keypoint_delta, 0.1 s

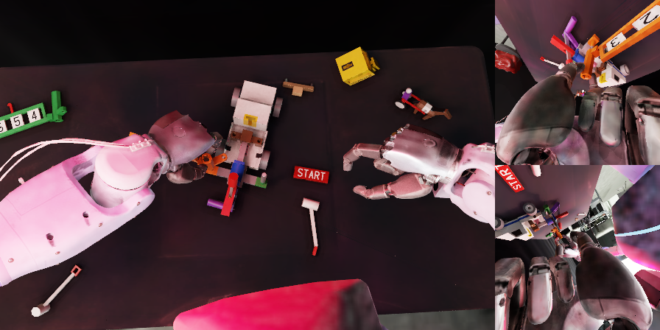R 186 738 132, -69 69 -19, 40 15 -90, 30, tips -52 -69 199, -48 -107 199, -28 -75 101, -8 -76 93, 11 -84 84. L -78 797 177, 16 99 -3, 35 -3 93, 18, tips -46 82 193, -45 109 192, -28 79 97, -7 80 91, 12 87 82. Camera 946, 0 98 20, 100 0 0

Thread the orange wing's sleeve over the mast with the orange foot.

R500500500498499504502501496t500499500i500501500 L500502500493500483506499517t500500500i500500500m500500500r500500500
